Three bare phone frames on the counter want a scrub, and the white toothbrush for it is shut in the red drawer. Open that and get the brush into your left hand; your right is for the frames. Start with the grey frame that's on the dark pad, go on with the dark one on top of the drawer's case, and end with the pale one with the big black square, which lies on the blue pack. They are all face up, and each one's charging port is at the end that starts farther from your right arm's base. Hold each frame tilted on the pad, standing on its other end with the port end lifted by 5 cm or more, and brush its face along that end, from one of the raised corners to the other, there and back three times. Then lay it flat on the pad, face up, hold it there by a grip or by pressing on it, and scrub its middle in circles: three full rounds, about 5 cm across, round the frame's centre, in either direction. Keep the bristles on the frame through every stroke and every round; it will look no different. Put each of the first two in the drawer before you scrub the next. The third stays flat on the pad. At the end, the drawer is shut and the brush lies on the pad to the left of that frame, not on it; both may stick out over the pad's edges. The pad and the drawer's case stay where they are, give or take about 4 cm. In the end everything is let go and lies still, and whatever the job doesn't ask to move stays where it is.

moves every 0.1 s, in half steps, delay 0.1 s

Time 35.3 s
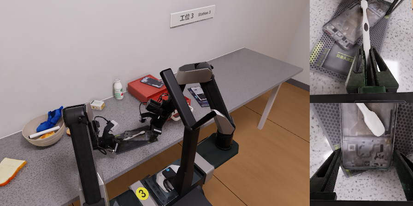C537 R493698441455589500497499600074 L465689421566550556569489428010

L471498460
L455496470496498501491
L446500493
L444502513498496504491
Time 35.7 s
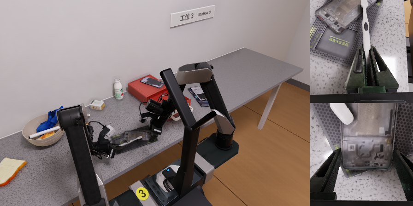C537 R493698441455589500497499600074 L459689414566552554568489428010

L455502535
L468504546
L492504551498500502491
L508502549
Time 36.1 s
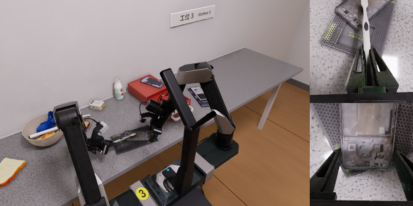C537 R493698441455589500497499600074 L451689422564553555570489429010

L533502538498502504491
L549506528
L558502507
L558498487498504502491
